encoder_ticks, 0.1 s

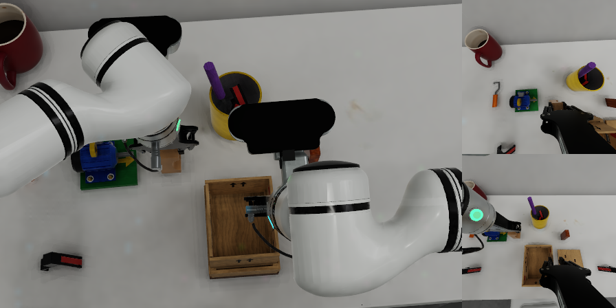R joints 61 111 37 93 33 -89 -91, 319 -46 106, 33 -1 -94, -3 -100 0, 24. L joints -65 -108 -48 -50 -53 67 130, 424 93 77, 21 -1 -98, -3 -100 0, 29. Camera 101 35 795, 39 -4 -92, -9 -100 0
2738,3309,2464,3109,2427,1036,1015,24,1306,818,1502,1480,1446,2806,3527,29

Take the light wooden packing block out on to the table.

2736,3318,2456,3119,2419,1029,1027,24,1309,788,1507,1536,1449,2769,3547,19
